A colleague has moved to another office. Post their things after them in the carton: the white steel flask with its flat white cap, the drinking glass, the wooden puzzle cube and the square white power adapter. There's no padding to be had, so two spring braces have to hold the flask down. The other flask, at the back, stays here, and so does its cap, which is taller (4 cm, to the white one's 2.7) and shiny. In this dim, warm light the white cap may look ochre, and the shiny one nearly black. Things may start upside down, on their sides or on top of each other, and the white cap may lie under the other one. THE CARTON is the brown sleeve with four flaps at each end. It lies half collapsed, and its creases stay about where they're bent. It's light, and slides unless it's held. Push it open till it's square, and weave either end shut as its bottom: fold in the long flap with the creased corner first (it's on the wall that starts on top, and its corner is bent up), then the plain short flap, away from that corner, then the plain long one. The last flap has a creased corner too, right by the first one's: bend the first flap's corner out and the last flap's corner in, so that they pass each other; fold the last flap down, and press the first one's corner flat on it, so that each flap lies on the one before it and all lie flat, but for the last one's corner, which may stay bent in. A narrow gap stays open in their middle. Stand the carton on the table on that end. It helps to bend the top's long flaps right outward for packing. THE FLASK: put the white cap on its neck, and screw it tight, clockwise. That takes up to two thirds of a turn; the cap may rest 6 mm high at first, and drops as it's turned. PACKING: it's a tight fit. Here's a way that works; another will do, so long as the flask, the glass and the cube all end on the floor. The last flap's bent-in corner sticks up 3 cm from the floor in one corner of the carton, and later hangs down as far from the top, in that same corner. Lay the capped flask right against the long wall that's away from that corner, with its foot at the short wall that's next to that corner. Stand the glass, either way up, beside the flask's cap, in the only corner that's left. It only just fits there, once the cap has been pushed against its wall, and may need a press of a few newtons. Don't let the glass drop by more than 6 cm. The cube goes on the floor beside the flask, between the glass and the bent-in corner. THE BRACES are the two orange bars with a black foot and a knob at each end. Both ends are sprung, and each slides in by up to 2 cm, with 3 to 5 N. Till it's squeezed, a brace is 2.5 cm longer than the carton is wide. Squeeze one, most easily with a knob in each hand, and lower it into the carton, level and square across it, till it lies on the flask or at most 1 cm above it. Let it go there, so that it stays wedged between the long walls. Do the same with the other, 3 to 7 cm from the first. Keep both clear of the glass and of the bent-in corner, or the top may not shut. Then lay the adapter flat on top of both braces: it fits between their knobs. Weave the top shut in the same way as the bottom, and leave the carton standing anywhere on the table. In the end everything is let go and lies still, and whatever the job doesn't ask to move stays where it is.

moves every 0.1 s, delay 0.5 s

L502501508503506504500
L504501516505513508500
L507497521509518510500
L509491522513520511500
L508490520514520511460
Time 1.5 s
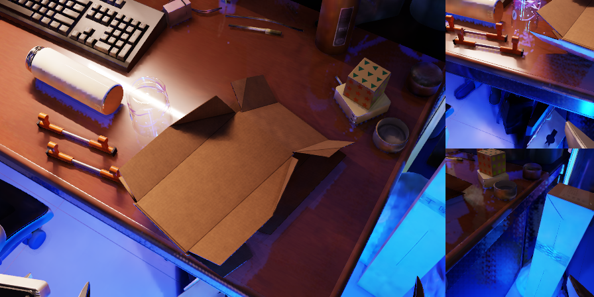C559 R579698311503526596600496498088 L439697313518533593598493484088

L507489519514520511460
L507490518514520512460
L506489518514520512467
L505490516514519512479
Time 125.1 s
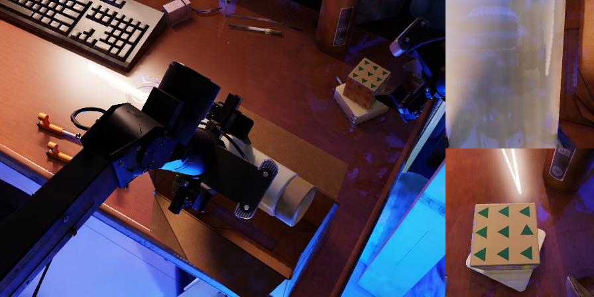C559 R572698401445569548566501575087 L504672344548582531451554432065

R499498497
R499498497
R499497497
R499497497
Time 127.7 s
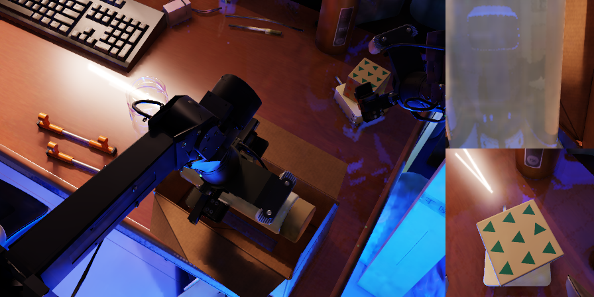C559 R565698398472572563592501539087 L505694344526595514446527420065

R498495501502525500500 L493509501497501501490
R498497501502524500500 L496505498497501501514
R499501499501524500500 L498503497498501500510
R500502499501524500500 L500501496498501500509
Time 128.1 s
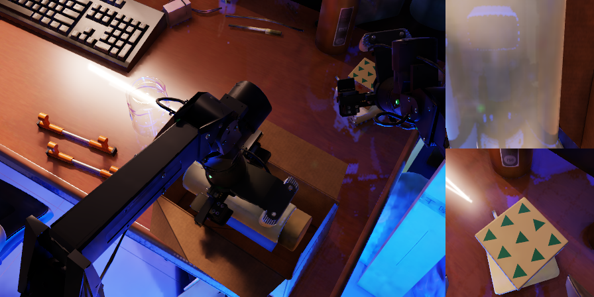C559 R562698398492572569599500512087 L504705345519598503445513417065

R500500499501525500500 L498502495
R500500499501525500500 L499487493502501499500
R501500497500523500500 L501475490505501497500
R503501496500516499500 L502475492505501497500
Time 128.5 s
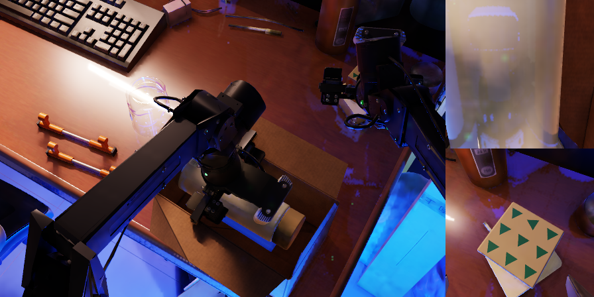C559 R560697398512570571599499484087 L502707347518598501446511417070

R503500496500517499500 L501483491502494497500
R501498498501521499500 L499491490499486498500
R501499496501516498500 L498493491498480498476
R504502493499508497500 L499495493498478498476
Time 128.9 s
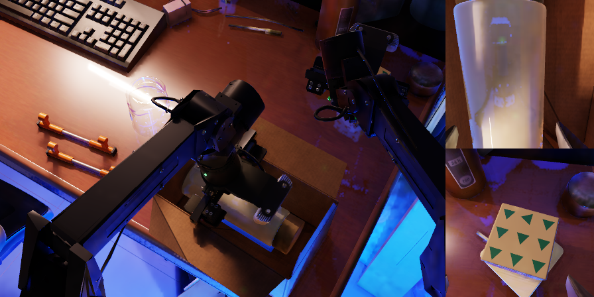C559 R557697399530569566591501458087 L503704346520598503446514417074

R507499497500503498500 L498499494496477499486
R507496499501502498500 L497500494496477499500
R506496499 L497500494496477499500
R505493500 L497500494496477499500
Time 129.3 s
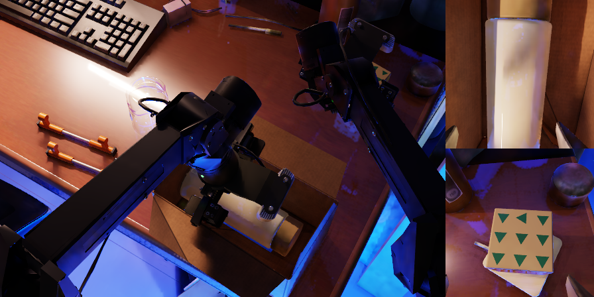C559 R556697400542569559580503440087 L504697344525596510456520413070

R505492500 L497501494496477499500
R505492500 L497502493495477499500
R505492500 L497501494496477499500
R505492500 L497501494496477499500
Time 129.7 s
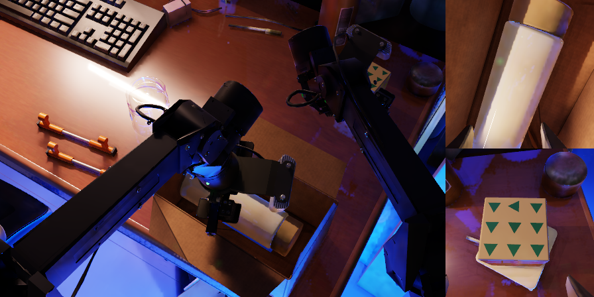C559 R556699398545569557578501437087 L504695343525596514482519403051

R505492500 L497501494496477499500
R505492500 L496501494496477499500
R505492500 L496501494496477499500
R505492500 L496501495496477499500
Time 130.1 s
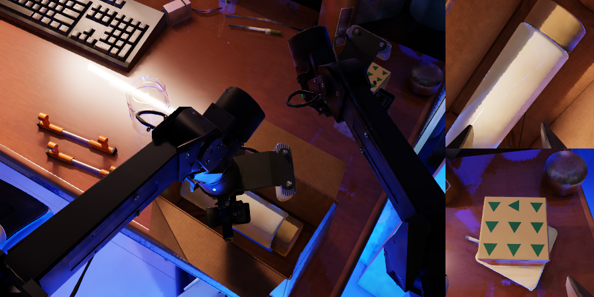C559 R556699398545569557578501437087 L504695342523596517511515402051

R504493500 L497501495496477499500
R503495500 L496502494495477500500
R501498500 L496502493495477500500
L495501493495477500500
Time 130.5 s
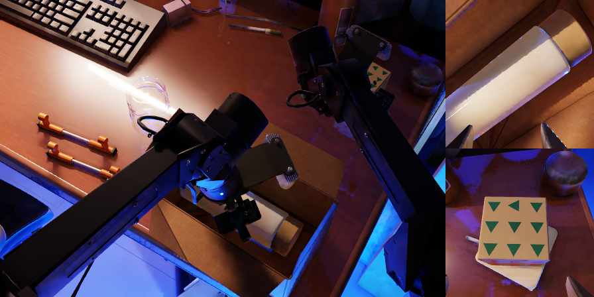C559 R556699398545569557578501437087 L504694340521596519538510408051

L495501494496477500500
L495501494496477500500
L495501495497485501500
L495501496498493502500
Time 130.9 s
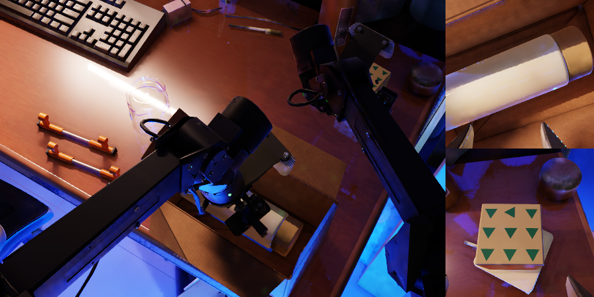C559 R557698399546568557577501436087 L504694339519596521562504422051

L495501497499498503500
L495501498
L496502498
L496502497
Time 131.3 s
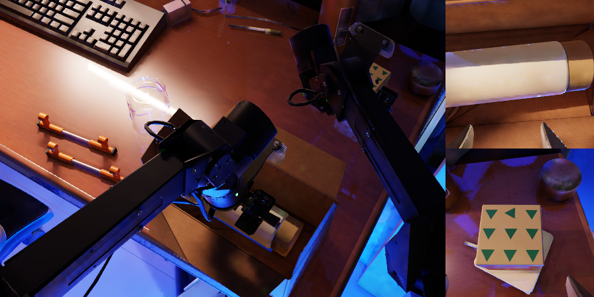C559 R557698399546568557577501436087 L504694338516596521581499441051

L496503497
L496503497
L495503498
L495503498
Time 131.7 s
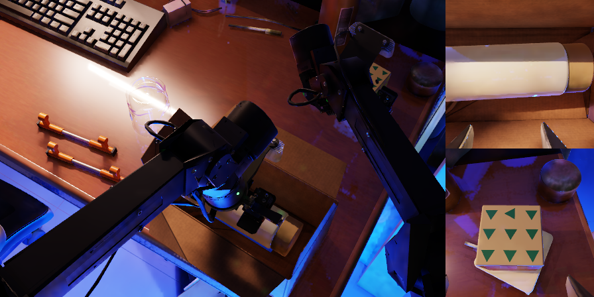C559 R557697399546568557577501436087 L504693338516597521583498445051

L495503498
L495503498
L495503497
L496503498
L498502498
L499501499
L499501499
L499501499
L499502499
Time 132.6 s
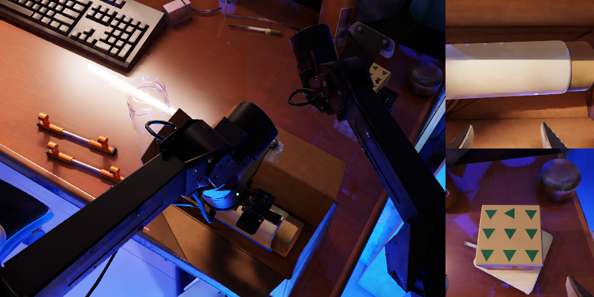C559 R557698399546568557577501436087 L503693338514597521584500445051

L499502499
L499502499
L499502499
L499502499
L499502499
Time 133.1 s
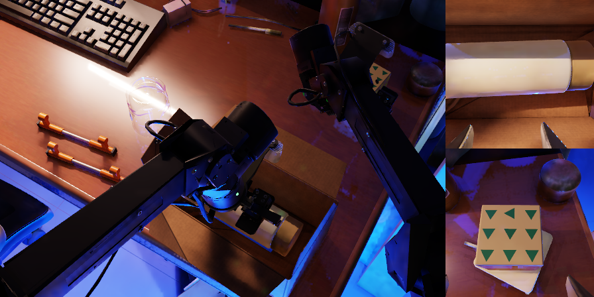C559 R557698399546568557577501436087 L503693338514597521584500445051

hold
R505508507500501499500 L498515498495500503500
R511517514501502499500 L496528497490501506500
R515525518 L496536497489501507500
R516528519 L497533497491500505500
R511520516 L502524503499500500500
R506515512 L506519507505500495500
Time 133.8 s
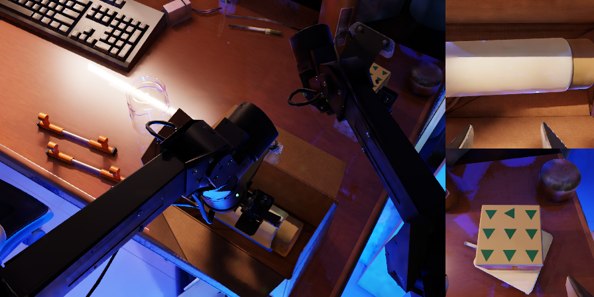C559 R557697399546568557577501436087 L503694338513597520584500445051

R501511507500498501460 L510510514508500494500
R499508504500499501460 L512500518508500494500
R498506502499499501460 L513496519507500495500
R498503501499499501460 L512497519505500496500
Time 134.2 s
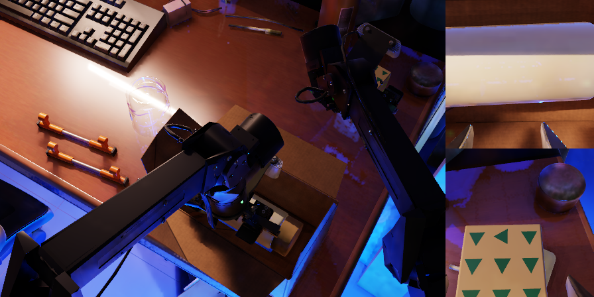C559 R563704404549566556575500434087 L501706336505599510583501444051

R498505500499499501460 L507500513503500498500
R498505501500499501460 L502500506
R498497498 L496489497502500499500
R499489495 L492479490503500498500
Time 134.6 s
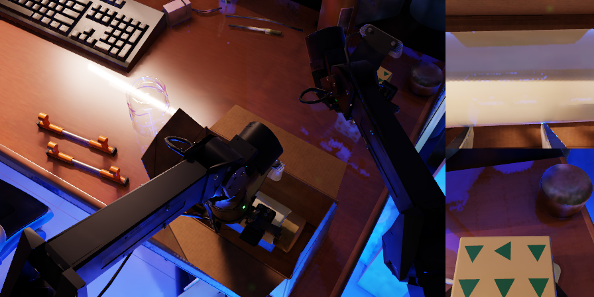C559 R565706407549566557575500434057 L504710340510598516583501445051

R499487495 L493471491504500497500
R498488497 L496473495504500497500
R498493498 L498480497503500498500
R498496498 L498485497
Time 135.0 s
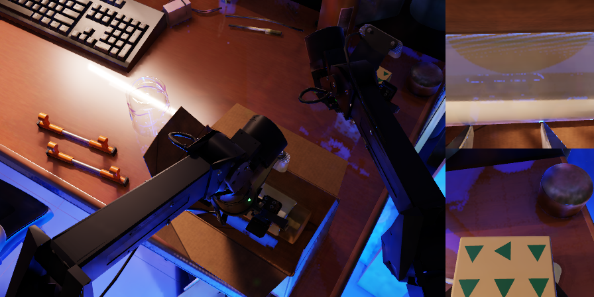C559 R565706406549566557575500434057 L506709342512598518583500445051

R498496498 L498487498502500499500
R498495499 L498488498
R497496499 L499488499502500499500
R497496499 L499490498
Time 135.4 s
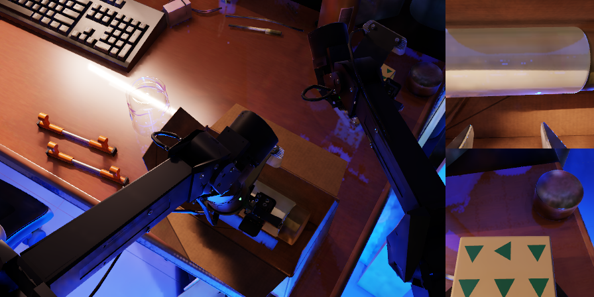C559 R565703405549566557576500435057 L504700340515596523583500445051

R498496499 L499489499502500499500
R498496499 L499488499
R498497500 L500492500
R498497501 L500496500
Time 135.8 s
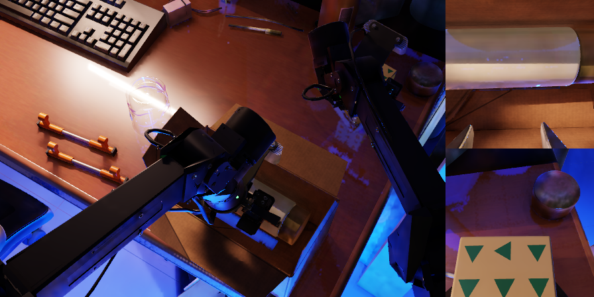C559 R565702404549566556576500435057 L504696340516596524583500445051

R498498501 L500497500
R498498501 L500497500
R498498501 L500497500
R498498501 L500498500
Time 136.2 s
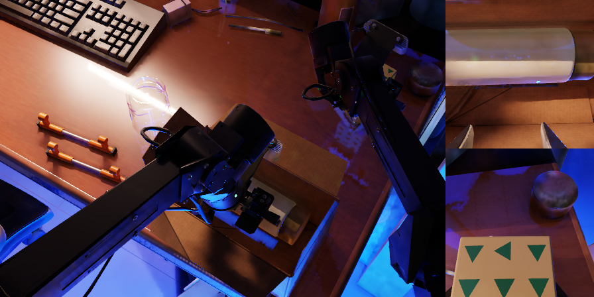C559 R565701403549567556576500435057 L503693340517595526583500445051

R498498501 L500497500
R498498501 L500497500
R498498501 L500498500
R498498501 L500498500
R498498501 L500497500
R498498501 L500497500
R498498501 L500498500
R498498501 L500498500
L500498500
L500497500
L500497500
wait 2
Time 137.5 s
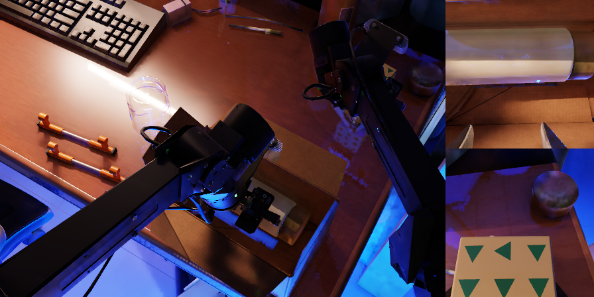C559 R565701403548567557576500435057 L503693339516595525583500444051

hold
hold
hold
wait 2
R492489494500492499490 L493483513506499496537
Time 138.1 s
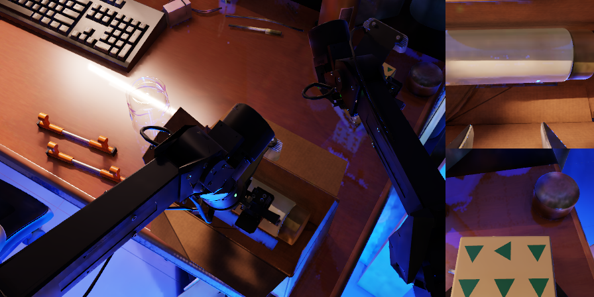C559 R564700404548567557576501435057 L503693339517595526583500444051

R484477488501484498490 L486466525512497492537
R479469488503481498490 L482462532514497490524
R480470492505483498490 L483469530512498492505
R483480492502485498490 L485478525509499494500
R484486490501485498490 L484480525508500494500
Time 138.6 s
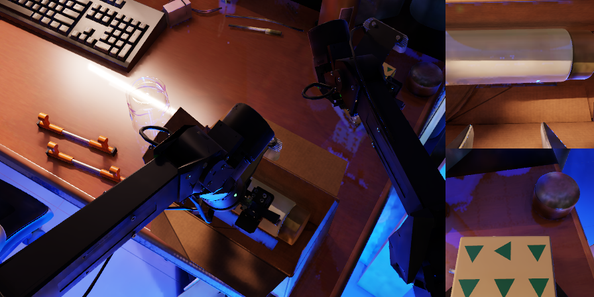C559 R564700403548567557577500436057 L503692340517595526583500445057

R483484489502484498490 L482478527508501494500
R482483490503484499490 L480479528508501494500
R482483491503484499490 L480483528507502495500
R482486490502485499490 L479486529506502496500
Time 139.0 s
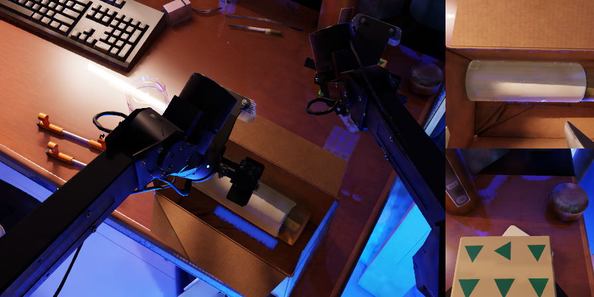C559 R557690398536565567588500453057 L497679350525588541586500449087

R482487490502485498490 L479488529505502497500
R482488490502484498490 L477496529503503498500
R481488490502484499490 L477501529502503499500
R482489490502485499490 L476503528501503499500
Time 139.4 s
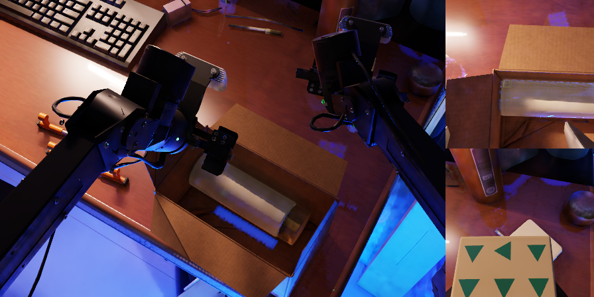C559 R552685394524563574595499470057 L489672360529582549587499451087

R481490489502484499490 L477509527500504501500
R481491489502484498490 L478514526498504501500
R482491490502484499490 L479518525497504502500
R481492490502484499490 L481523523496504503500
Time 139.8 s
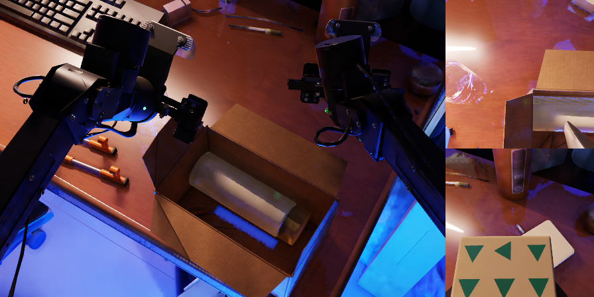C559 R546680390511562578599497488057 L479668371532578554587499450087

R481493489502484498490 L483528521495504504500
R481494489502484498490 L486530519494504504500
R481494489502484498490 L490534516492503504500
R482494489502484499490 L493537513492503504500
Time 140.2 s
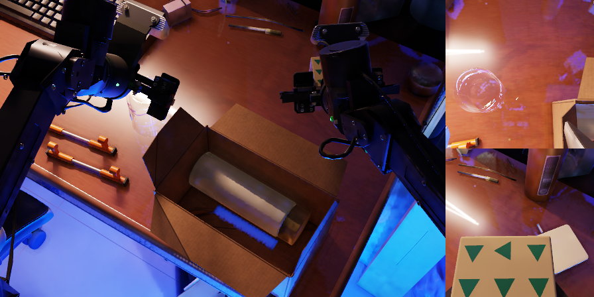C559 R539677385498561579600496506057 L470670381532579553586500449087

R482495489501484499490 L495539511492503504500
R480495487501481498490 L496526506495502503500
R477497484501478497490 L497511502497501501500
R476498481501476497490
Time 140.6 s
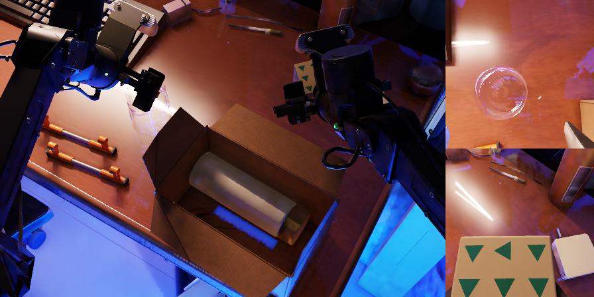C559 R533674381484560578597494524057 L463680390529583548585501447087

R476500480501476497490 L500502501
R477501480501477496490 L500505500
R477502480500476496490 L500505501
R478502480500476496490 L500504501
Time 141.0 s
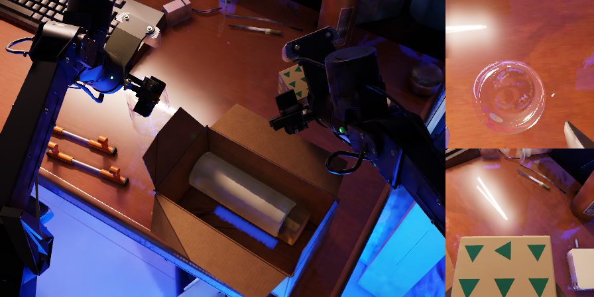C559 R527672377470560574590491543057 L462691393526588540583501445087

R479502481501476497490 L500504501
R479506482501476497490 L500504500
R480508481500475497490 L499503500
R481507481501475497490 L500503501
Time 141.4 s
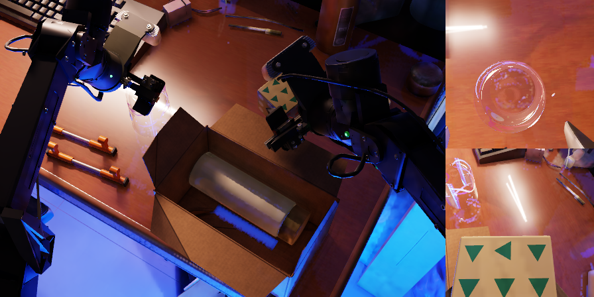C559 R520671371454561564575487565057 L462690393525588540583501445087

R481507481501475497490
R482508481501475498490 L500502501
R483510480501475498490 L500504500
R485511479501475498490 L500504500
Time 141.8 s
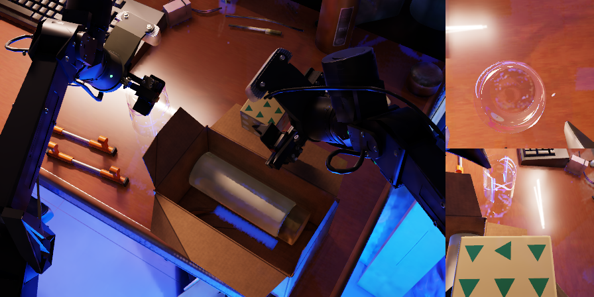C559 R513671365441563551554483583057 L462691393525588540583501445087

R486510480501475499490 L500504500
R487510480502475500490 L500504500
R488511479502475500490 L500503501
R489511479502475501490 L500502501
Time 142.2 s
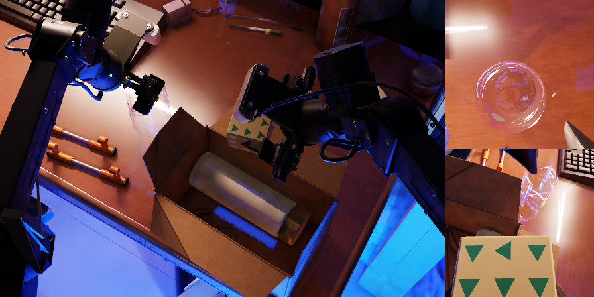C559 R507672360432564534528480594057 L462690393525588540583501445087

R490511479502475502490
R492512480503476503490 L500503501
R493511480503476503490
R494511480503476504490
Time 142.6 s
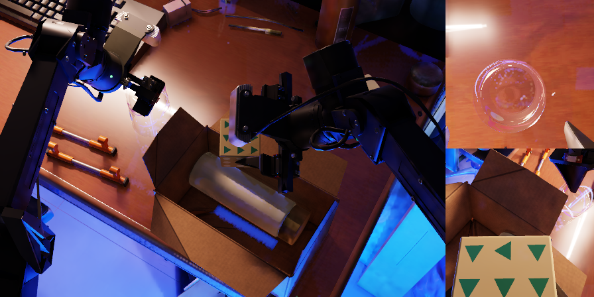C559 R503675355427566517500475597057 L461691393525588539583501445087

R495511480503476504490
R497511480504476505490
R498510481504476506490
R498506485501484505490
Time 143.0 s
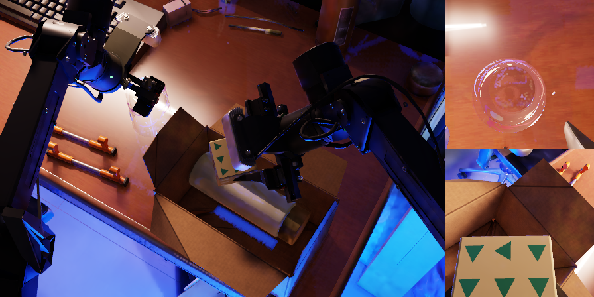C559 R501679350425566500474470592057 L461691393525588539583501445087

R499506487500486506490
R500505488500486506490
R500506487500486506490
R500504490498491504490
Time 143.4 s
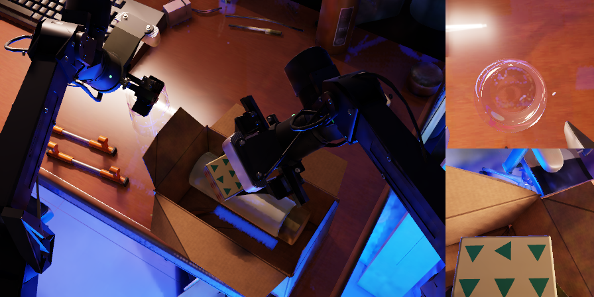C559 R500683345426566485451462578057 L461691393525588539583501445087

R500502490498492505490
R500503490499490506490
R501505489499488506490
R500504490498490505490
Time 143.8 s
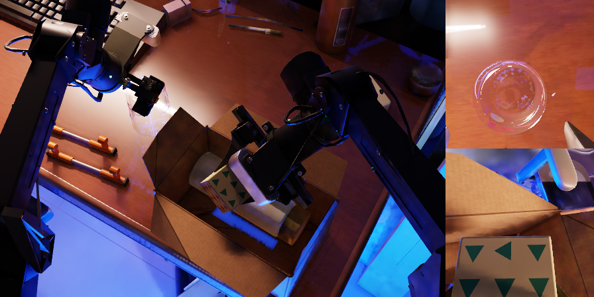C559 R500685342428565476439456566057 L461691393526588539583500444087

R499501491496494504490
R499499493496498504490
R498499494495499503490
R498498495495500503490
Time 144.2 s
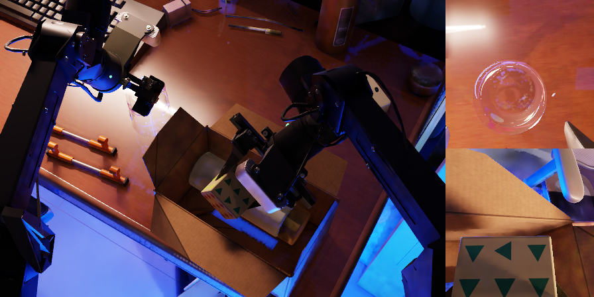C559 R500687340429564470433452556057 L462691393526588539583500444087

R498497495495500503490
R498499495495500503490
R498499495495500503490
R498499495495500503490
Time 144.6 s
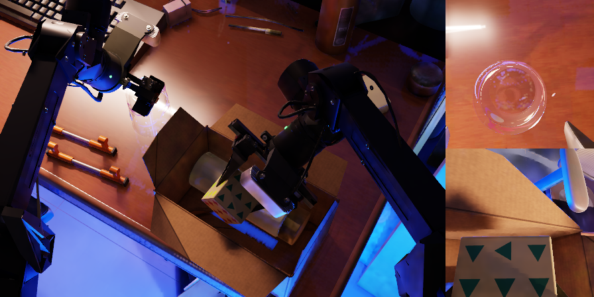C559 R500688339430564466430450550057 L462691393526588539583500444087

R498499495495500503490
R498499495495500503490
R499499496496500502490
R500500497497500501490
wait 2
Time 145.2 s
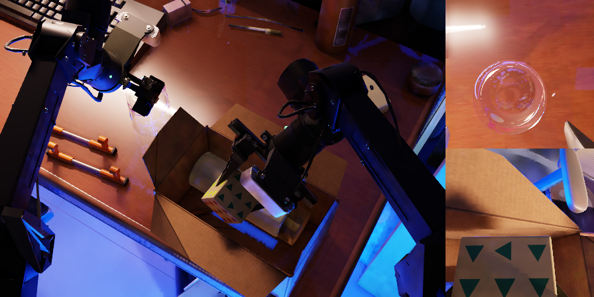C559 R500688339430563466430449550057 L462691393526588539583500444087

hold
hold
hold
hold
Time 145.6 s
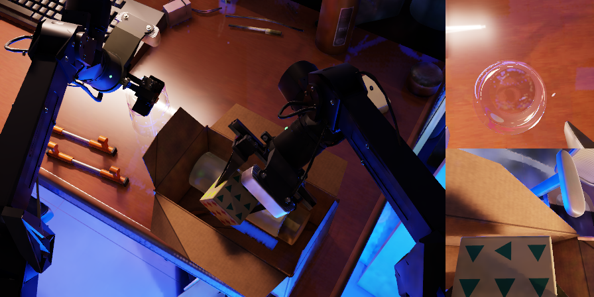C559 R500687338429561465431449551057 L461691393526588539583500444087

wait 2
R499512496495501493490 L503510504
R498524491491502487490 L506520509
R498533491491502482490 L508527512
R498534495493502481490 L508526511
R499532500495503482490 L507518508
R500528501497503483490 L506511507
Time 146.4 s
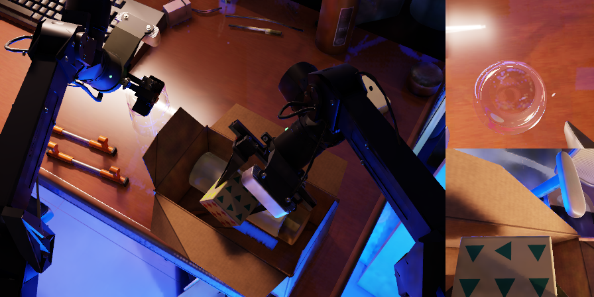C559 R500688338429560464431450553057 L462691393526588540583500444087

R501522501499502484490 L503504504
R502518500501502485490 L501502502
R503511500501501490514 L500499501501499501460
R503505501501501495513 L499500500501499501460
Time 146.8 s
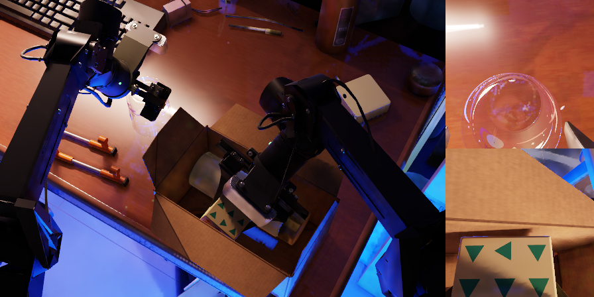C559 R498699335439567458425469558057 L463701397526588539583500444087

R502502501501500497512 L499500499500499501460
R502502501 L499499499500499501460
R503502501 L499500499500499501460
R503503501 L499499499500499501460
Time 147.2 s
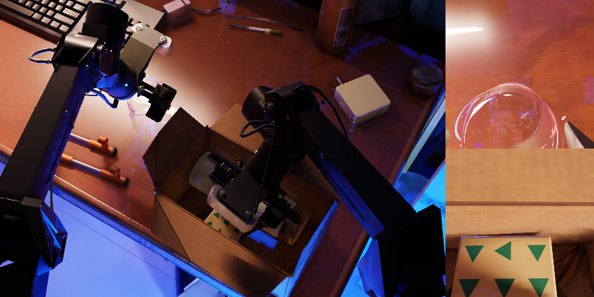C559 R498706335450575457422483561057 L465703398527588539582500443081

R503503501
R503502501
R503502501
R504489503502499506500
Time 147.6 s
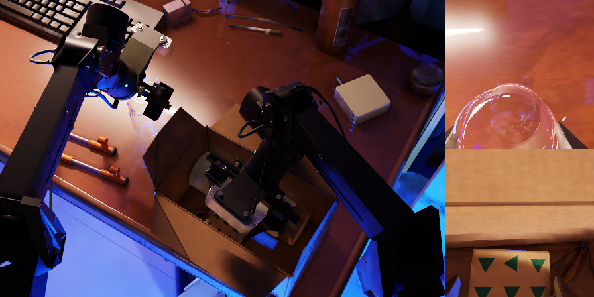C559 R498707335451576457422484561069 L465703398527588540582500443074

R505476504503498514500
R506463508507498520500 L499493496
R505458510510497522500 L498486493
R505459510512498520500 L498481492
R505460510512499518500 L499476493
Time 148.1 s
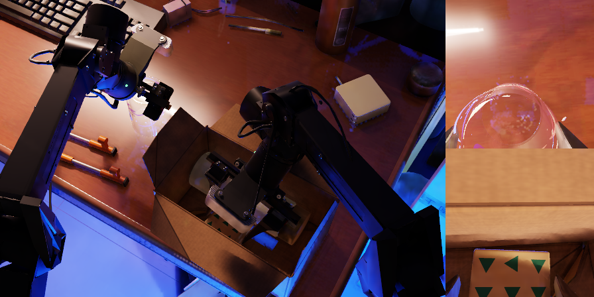C559 R498706335451575456422484561069 L465703398527588540583500444074

R504470509510500512500 L501477497503501499490
R502469507503505508460 L501481500503501498490
R500466507497510504460 L502487502503501498490
R500468506496510503467 L502490503503500498490
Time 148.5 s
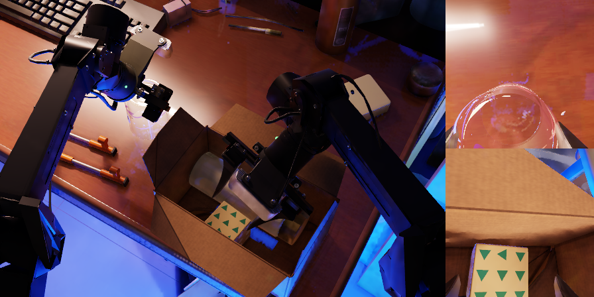C559 R500694338435564460428463559069 L464703396525589538583500444074

R500466507493512502487 L502492503503500498490
R500466508489515501500 L502490504503501498490
R502463510485517501500 L502488505504501498490
R503462511485518501500 L502489504503501498490
